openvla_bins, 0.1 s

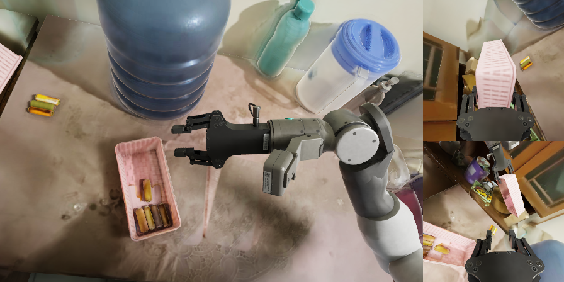R -49 0 438, -100 3 4, -4 -90 -44, 33. L -392 -7 375, -15 -72 68, 37 60 71, 59. Camera 706, 21 -40 -89

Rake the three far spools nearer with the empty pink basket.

128 128 128 128 128 128 120 130 125 112 127 136 117 63
